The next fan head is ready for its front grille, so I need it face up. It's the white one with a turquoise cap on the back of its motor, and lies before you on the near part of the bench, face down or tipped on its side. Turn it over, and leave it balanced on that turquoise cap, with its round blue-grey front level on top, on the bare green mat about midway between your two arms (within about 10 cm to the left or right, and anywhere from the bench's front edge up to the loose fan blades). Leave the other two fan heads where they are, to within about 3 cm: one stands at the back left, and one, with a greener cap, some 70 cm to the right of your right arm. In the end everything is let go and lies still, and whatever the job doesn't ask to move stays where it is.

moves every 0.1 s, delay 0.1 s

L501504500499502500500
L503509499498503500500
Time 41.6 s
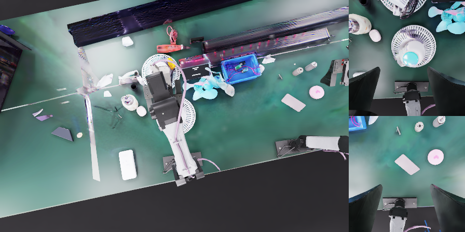C582 R667700316495589546599499512087 L490699293494588548599499514087

L507522497494508500500
L510530496493512501500
L516540491491518502500
L520546486490522502500
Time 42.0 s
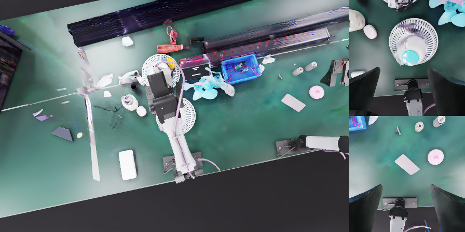C582 R667700316495589546599499512087 L492709292498592539600499509087

L519543483490522502500
L516537483492521502500
L511524488496516502500
L507514492499512501500
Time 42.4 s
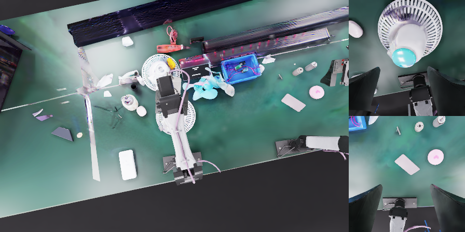C582 R667700316495589546599499512087 L498725286504597525599499490087

L504503497502508501500
L503499499503506501500
L503496500503504500500
L503496501503503500500
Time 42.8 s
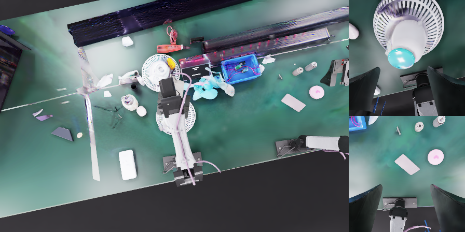C582 R667700316495589546599499512087 L498728285505597522599499483087

L502496501503503500500
L503496501503503500500
L503497501503503500500
L502498501
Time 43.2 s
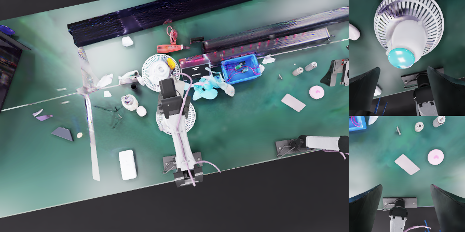C582 R667700316495589546599499512087 L498727285505597524598500482087

hold
hold
hold
hold
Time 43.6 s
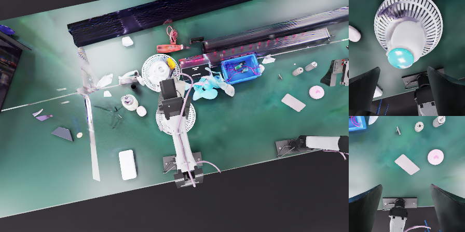C582 R667700316495589546599499512087 L499727285505597525598500480087

hold
L501504500
L502507500500501500500
L502515501
L502521502501502500500
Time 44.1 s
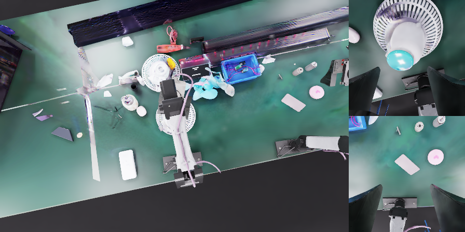C582 R667700316495589546599499512087 L499729285506597525598500480087

L502529502
L502532502
L502529501
L502525500
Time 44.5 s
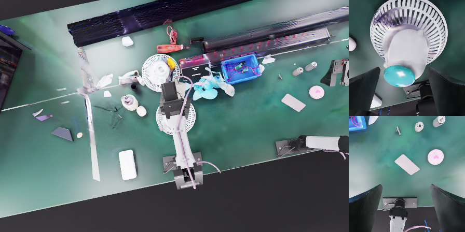C582 R667700316495589546599499512087 L499739287506596527598500478087

L501518500
L501513500
L501508500
L501504500
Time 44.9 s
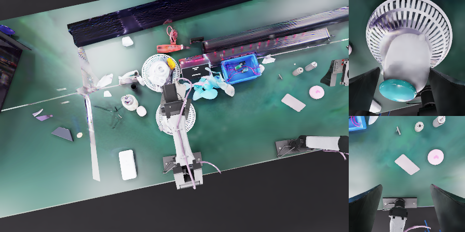C582 R667700316495589546599499512087 L500745287506596527597500478087

L501503499498499500460
L501502499498499500460
L502502499498499499460
L502502499498499499460
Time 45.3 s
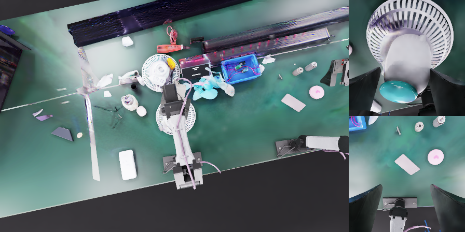C582 R667700316495589546599499512087 L499745287505596527597501478085

L502502499498500499460
L502502500
L502502500
L502502500
L502502499
L502502499
L502502500
L502502500
L502502500
R496501501500499501500 L501498500
R492501503501498502500 L501495500499500500490
R482502506502495504500 L501484501500499499490
R471503508503491507500 L501474501
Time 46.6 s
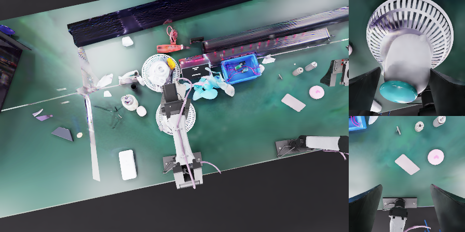C582 R666700316495588546599499513087 L500745287505596526597501478085

R459504508504488510500 L509463504502493495490
R451504507504487512500 L515455512505488491490
R452502503503488512500 L524458517508482486490
R456498499503489512500 L531466514507478482490
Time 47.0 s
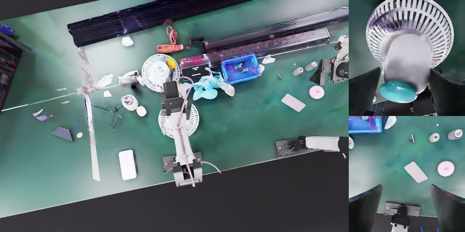C582 R654703320482586547596506526087 L503738285509598520598494483085

R460497497503490511500 L537472508505477478490
R461497495503490511500 L541472506505476476490
R462496493503490511500 L543471506508475475490
R462496492503490511500 L545470504510475475490
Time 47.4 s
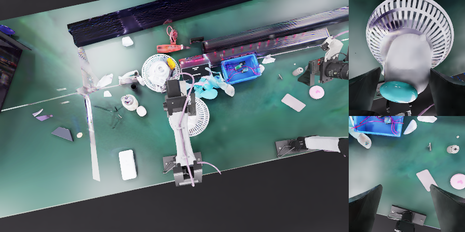C582 R642704321469583546592513537087 L513735286522595522597477505085

R462495491502490511500 L548473499511475473490
R462495489501490511500 L550476494508475472490
R463495488501490511500 L551478493508475471490
R463495487501489511500 L551478494509475471490
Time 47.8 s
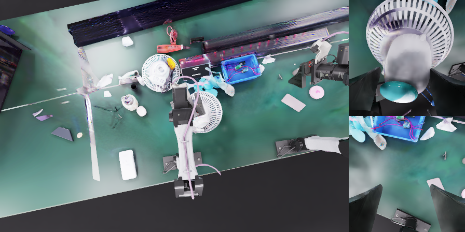C582 R631705320458579543586520547087 L526732285532587538588457523085

R464495485501489511500 L551479493510475470490
R464495483500489511500 L551480492510475470490
R465494481500489511500 L549482491510474471490
R466494480500489511500 L547483494510473472490
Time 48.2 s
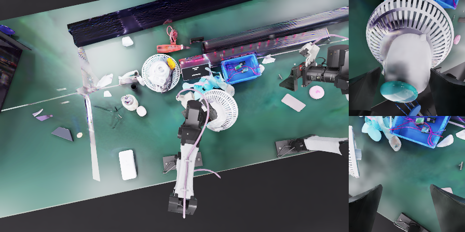C582 R620706317446575538578527557087 L543732282542572555570436531084

R466493479500489511500 L544484497511471473490
R467493478499488510500 L540484502513468474490
R467493476498488510500 L534483508514466475490
R467494475498488510500 L527481514516464476490
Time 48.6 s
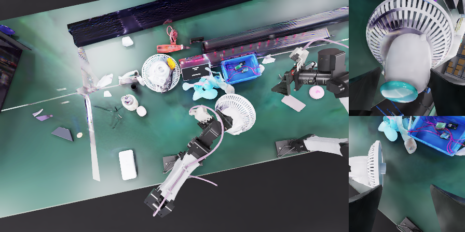C582 R610706312436571531568533565087 L563736274548558566553421531084

R468495473498487511500 L515477520515465479490
R469494471498487511500 L506477522513468482490
R477492474498490509500 L495475523511474486490
R483491479498492507500 L491475521509479488490
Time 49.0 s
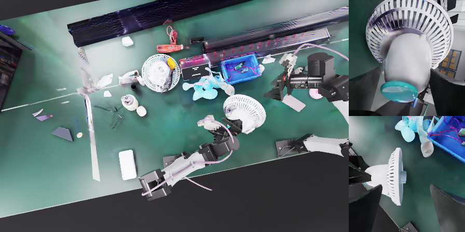C582 R600707306428566521557539573087 L574738273540545579537413531084

R490491486499495506500 L489474519508484490490
R494492490500497505500 L492474516507488490490
R497493492500498504500 L493473514507490491490
R497492493500498503500 L494473513506491491490
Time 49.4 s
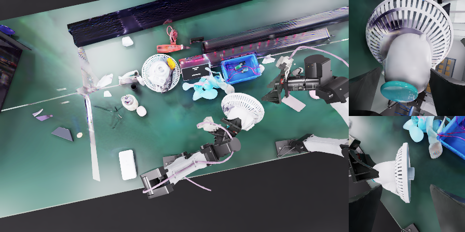C582 R598707303425564517552542574087 L573739275535543583533411532084

R497492493501499503500 L495473513506491491490
R497491494501499503500 L495473513506491491490
R498492495 L495474512506492491490
R499496497 L496478509505494493490
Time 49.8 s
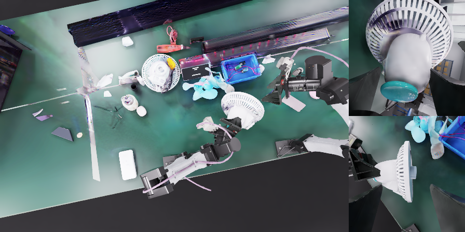C582 R597706302424563517551542575087 L572737276533540585530410531084

R499498499 L498482505503496495490
L500487503502498497490
L502490502
L503491501
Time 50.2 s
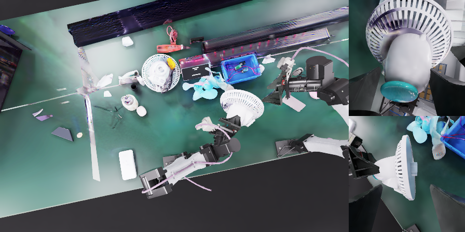C582 R597705302423562516551543575087 L571734278531536588526408529084

L503493500
L502495500
L502498500
hold
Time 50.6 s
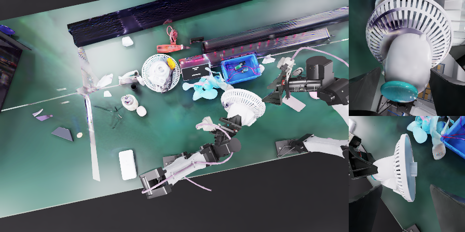C582 R597705302423562516551543575087 L572732278531535588524407528084

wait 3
R497503501499498501500
R495506502499496501500
R487517501498494501500
R480530501496493501500
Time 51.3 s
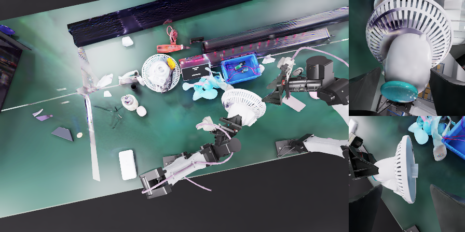C582 R596705302422560516549543576087 L572732278532535588524407528084

R476544496495494499500
R476550492494497497500
R480545491495499496500
R484540494495502496500
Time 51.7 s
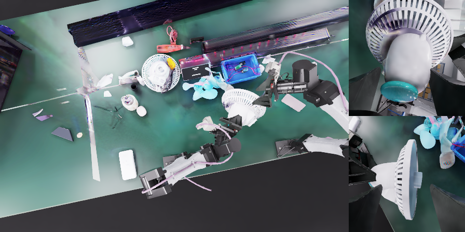C582 R587714300419557510541544580087 L572732278532535588524407528084

R490534498496503496500
R493531499495504495500
R497524501496503495500
R499519501496503495500
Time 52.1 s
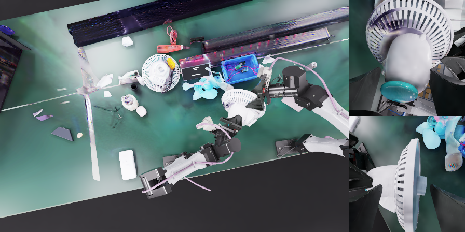C582 R583720298419557510541545579087 L572732278532536588525407528084

R500517501496502496460
R500515502497502496460
R499513497495499498460
R497511493495497499460
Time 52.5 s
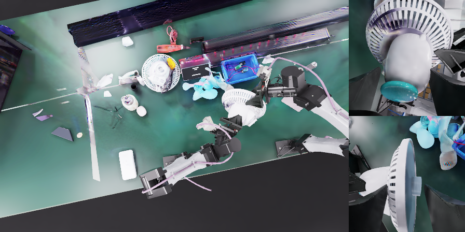C582 R584722300421560514546543578066 L572732278532535588525407528084

R497511493495497499460
R497511494495498499460
R497511493495498499490
R498510493495498499490
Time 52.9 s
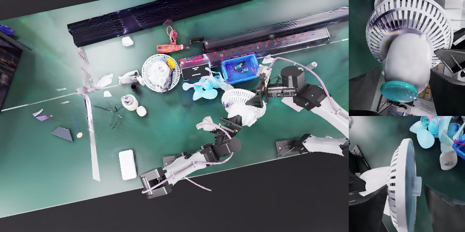C582 R584722300421560514546543578066 L572732278532536588525407529084

R498510493496498499490
R498510493496498499490
R498510493495498499490
R498509493495498499490
R498509493496498499490
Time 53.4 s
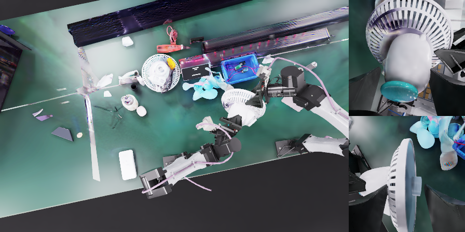C582 R584722300421559514546543578066 L572732278532536588525408529084

R498509493496498499490
R498509493496498499490 L500500500500500499514
R498509493496498499490
R498509493496498499490
R498508494496498499490
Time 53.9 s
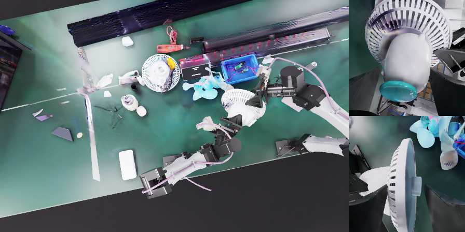C582 R584723300421560513546544577066 L572732278532536588525408529088

R498507494496498499490
R498507494497498499490
R498506494497498499490 L497497496
R498506494497497499490 L494495493
R498506494497497499490 L487489482
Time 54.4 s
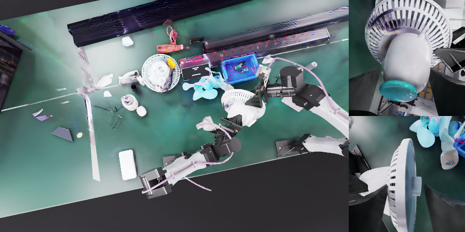C582 R584723300421560512546545577066 L572732277532536587526408529088

R500503496 L480483474
R501498498508498496490 L467474472502497498500
R501493503517499494490 L458470474503495498500
R497488503527498491490 L461476487503495498500
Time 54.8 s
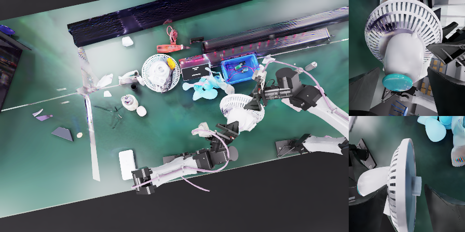C582 R582726295422562505543547577066 L564726268534537587526408529088

R495478503533497492490 L468490499502496500500
R494469502537496494490 L473515503499499509500
R495463504540497496490 L476522502498502513500
R497464507541498496490 L481523500497505514500
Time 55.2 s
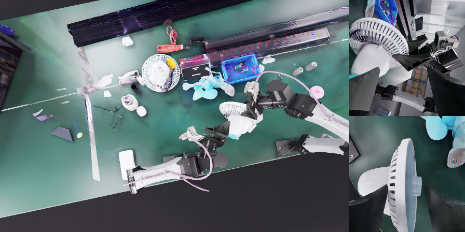C582 R579729288430571512537521591066 L553712268531527591509404526088

R499465507541499497490 L484524498496507515500
R499467504540498499490 L486525497495509516500
R500468504540498500490 L489526496495510515500
R502469504541499501490 L491526495494512515500
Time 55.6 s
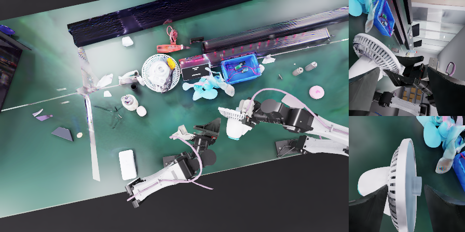C582 R577729282434571526524487596066 L542709271526525593507403524088

R503468506542500501490 L494528494493513515500
R505468507542501502490 L498527493492515514500
R506468508542501503490 L502527492491518512500
R508468509542502504490 L504527492491519510500
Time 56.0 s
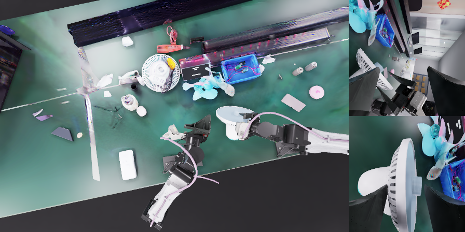C582 R575732274432563537508456589066 L532706274518525595511403523088

R510467510542502504490 L508525491491522508500
R512468511543503505490 L514524490490524505500
R515474513543504503490 L516523492490524503500
R519479514543505501490 L519523493491523500500
